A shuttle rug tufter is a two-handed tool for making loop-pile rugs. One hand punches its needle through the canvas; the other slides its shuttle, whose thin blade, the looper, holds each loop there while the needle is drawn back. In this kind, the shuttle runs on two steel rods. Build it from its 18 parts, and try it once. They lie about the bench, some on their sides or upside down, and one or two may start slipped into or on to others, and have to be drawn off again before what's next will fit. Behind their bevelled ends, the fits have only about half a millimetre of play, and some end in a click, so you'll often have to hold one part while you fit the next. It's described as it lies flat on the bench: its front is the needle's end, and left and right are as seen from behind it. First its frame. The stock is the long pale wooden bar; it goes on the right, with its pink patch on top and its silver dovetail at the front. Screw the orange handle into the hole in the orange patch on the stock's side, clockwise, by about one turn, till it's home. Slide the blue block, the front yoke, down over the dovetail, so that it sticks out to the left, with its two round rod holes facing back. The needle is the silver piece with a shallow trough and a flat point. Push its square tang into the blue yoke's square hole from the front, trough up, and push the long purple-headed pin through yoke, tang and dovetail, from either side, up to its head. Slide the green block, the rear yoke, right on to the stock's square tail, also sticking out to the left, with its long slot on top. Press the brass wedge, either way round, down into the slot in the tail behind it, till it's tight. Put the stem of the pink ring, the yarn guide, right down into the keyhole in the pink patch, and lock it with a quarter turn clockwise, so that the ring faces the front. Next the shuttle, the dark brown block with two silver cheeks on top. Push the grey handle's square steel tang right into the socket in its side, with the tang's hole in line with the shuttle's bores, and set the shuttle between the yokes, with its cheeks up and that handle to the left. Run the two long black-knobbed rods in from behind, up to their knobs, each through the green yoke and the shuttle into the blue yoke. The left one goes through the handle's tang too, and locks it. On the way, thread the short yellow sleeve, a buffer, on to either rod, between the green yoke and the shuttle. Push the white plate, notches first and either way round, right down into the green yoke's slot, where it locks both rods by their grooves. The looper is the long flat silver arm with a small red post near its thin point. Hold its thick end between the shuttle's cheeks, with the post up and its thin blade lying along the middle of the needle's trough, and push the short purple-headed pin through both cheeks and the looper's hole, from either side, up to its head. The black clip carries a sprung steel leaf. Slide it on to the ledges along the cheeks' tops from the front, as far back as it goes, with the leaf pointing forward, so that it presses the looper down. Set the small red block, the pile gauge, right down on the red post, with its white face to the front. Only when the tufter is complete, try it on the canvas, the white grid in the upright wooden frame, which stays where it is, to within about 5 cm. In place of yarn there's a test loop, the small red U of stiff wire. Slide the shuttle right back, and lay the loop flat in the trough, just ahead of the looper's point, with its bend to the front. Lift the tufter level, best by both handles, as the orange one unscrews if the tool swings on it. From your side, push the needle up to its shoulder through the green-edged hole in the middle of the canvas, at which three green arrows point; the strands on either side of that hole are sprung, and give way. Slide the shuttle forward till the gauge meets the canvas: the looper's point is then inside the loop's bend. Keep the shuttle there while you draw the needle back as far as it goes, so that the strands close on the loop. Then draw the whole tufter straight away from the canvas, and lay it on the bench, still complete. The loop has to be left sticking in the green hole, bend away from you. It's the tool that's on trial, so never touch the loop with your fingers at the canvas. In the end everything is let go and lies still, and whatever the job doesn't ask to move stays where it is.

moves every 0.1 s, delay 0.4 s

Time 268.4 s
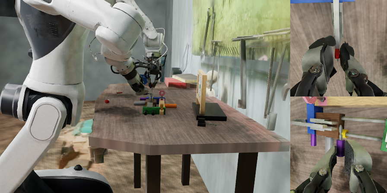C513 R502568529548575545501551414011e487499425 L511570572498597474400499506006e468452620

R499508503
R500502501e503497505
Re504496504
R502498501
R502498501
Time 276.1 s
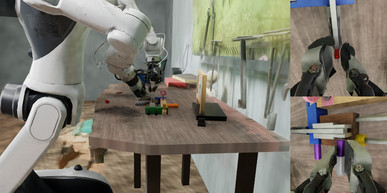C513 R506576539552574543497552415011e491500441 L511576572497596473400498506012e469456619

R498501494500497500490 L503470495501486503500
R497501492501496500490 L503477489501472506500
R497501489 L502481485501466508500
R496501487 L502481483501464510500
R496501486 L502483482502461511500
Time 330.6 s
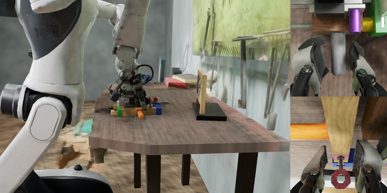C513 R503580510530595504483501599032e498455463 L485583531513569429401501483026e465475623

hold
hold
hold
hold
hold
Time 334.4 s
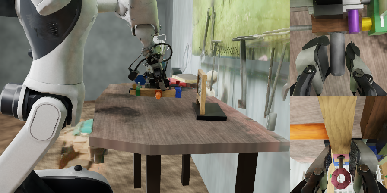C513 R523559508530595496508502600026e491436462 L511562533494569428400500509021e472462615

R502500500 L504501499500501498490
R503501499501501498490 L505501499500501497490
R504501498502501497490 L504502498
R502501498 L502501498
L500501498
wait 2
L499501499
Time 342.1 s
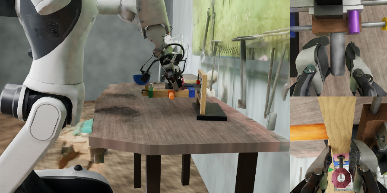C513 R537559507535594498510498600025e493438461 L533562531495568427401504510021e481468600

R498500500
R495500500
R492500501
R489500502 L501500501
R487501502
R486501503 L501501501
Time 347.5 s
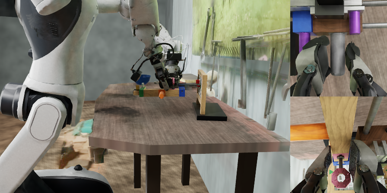C513 R526558508535594498510498599026e492436461 L533561532496568427401505510021e481464599

R493500499 L491501501e500494499
R493500499 L492500501e500494499
R492500499 L490501501
R493500499 L492501500
R494500499 L492501501
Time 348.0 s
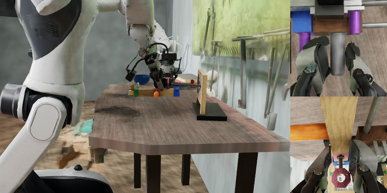C513 R521558509535594498510498600026e491436462 L527561533496568427401505510021e480462602

R493500500 L492501501
R494500500 L493501501
R497500499 L496501501
L498500501
hold
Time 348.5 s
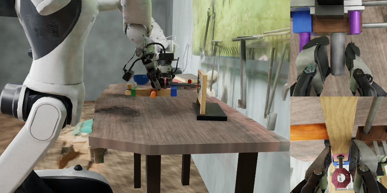C513 R518558509535594498510498599026e491435462 L524561533496568427401505510021e479459603

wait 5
R496505499501498500490 L493505501500497501490
R491509499501495501490 L486509501500495501490
R483515498501492502490 L476515501500493502490
R480519498501491502490 L471518501500491502490
R479523498501491502490 L469521501501490502490
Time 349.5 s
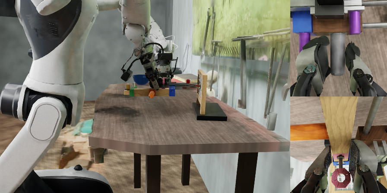C513 R517558510535594499509498600026e491435462 L523561533496568427401504509021e479459604

R481522498501492502490 L472521501501492503490
R486517498501494502490 L479516500500495502490
R491514498500496501490 L484514500500496501490
R493514499500497501490 L486513500500496501490
R493513499500497501490 L487512501500497502490
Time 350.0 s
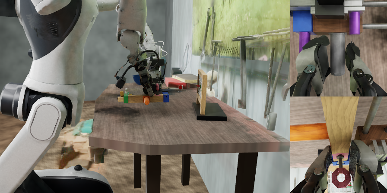C513 R509566510533594506495495600026e493439463 L512569534506568427400503494021e476460610

R495511498500497500490 L490510500500498502490
R498508498 L493507500
R498507498 L493506500500499500490
R498506498500499500490 L494506500500498500490
R498507498500498500490 L493507500
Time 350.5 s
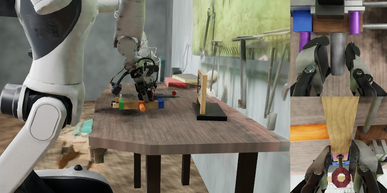C513 R505572510531595510487494599026e494443464 L506575534510569428401501487021e474463612

R498507498 L493507499499499501490
R497507498500499501490 L493507500499499501490
R499505499 L495505500
R501503499 L497502500
R501502498 L498501500
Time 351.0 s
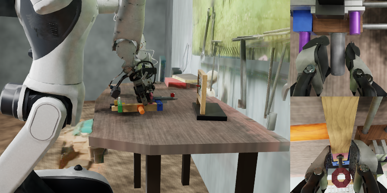C513 R503575510531594511485493599026e495446465 L504578534512569428401501484021e474465613

R501501498 L498501500
R501501498 L498501500
R501501498 L498501500
R501501498
R502501498
R502500499
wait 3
R501502499 L499502500
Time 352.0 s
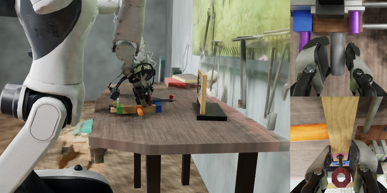C513 R502577510530595512484493598026e495447465 L502580534512568428401500483021e474467613

R501503500500499499490 L500503500500499500490
R501505500 L500505499
R501506500501499500490 L500506499500499500490
R501505500 L500505499
R501504499 L500504499499499500490
R501503500 L500502499
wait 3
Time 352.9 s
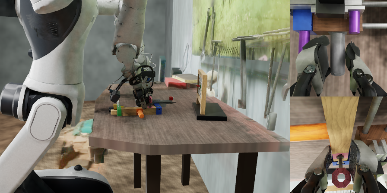C513 R503579510530595513482492598026e496449466 L502582534513568428402500482021e474469613

R500499500500500500514 L500500500500500500514
R500499500500500500510 L500500500500500500510
R500499500500500500508 L500500500500500500508
hold
R500485499 L500486500
R500470497 L500471500
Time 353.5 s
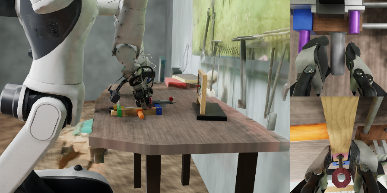C513 R503579510530595513482492598030e496449466 L502582534514567427402500481025e474469613

R501461498 L500462500
R501461498 L499461501
R502459492 L498459508
R503456486 L498457515
R503471490 L499473511
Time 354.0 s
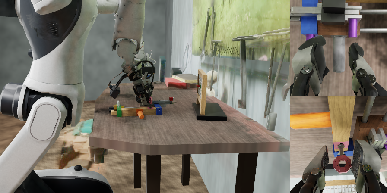C513 R503572508529595512483493598035e494443463 L503575534514567427402500481030e472464615

R502489498 L500490504
R498499501 L498500501
R498500501 L498501501
Re502502495
Re502502495
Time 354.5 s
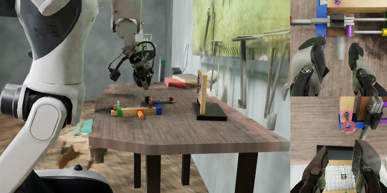C513 R504556504530595512483493598035e488428454 L503558538514567427402500481030e466451621

hold
hold
hold
hold
hold
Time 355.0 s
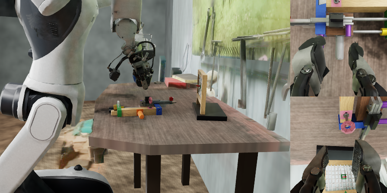C513 R503556504530595513483492598035e488429454 L502558538514567427402500481030e466451622

hold
hold
hold
hold
hold
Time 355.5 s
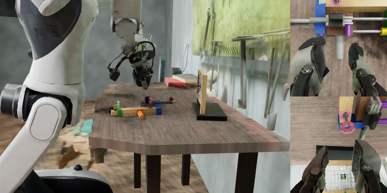C513 R503556505530595513483492598035e488429453 L502558538514567427402500481030e466451622

hold
hold
hold
hold
hold
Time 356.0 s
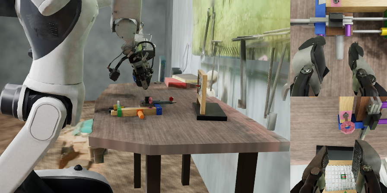C513 R503556505530595513483492598035e488429453 L502558538514567427402500481030e466451622

hold
hold
hold
hold
hold
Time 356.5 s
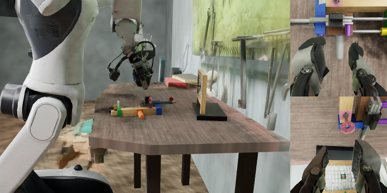C513 R503556505530595513483492598035e488429453 L502558538514567427402500481030e466451622

done
